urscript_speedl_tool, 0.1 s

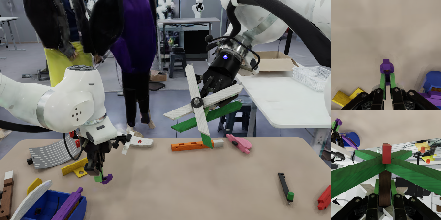R 86 280 571, -50 66 -56, 83 19 -53, 21. L -212 504 585, -1 100 0, -4 0 -100, 10. Camera 567, -1 44 90, 100 2 0

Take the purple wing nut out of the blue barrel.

speedl(in_tool([0.000, 0.000, 0.000, 0.00, 0.00, 0.00]), a=5) # right
rq_move(255) # right
speedl(in_tool([0.008, -0.008, 0.047, -0.03, 0.01, -0.06]), a=5) # left
rq_move(255) # left
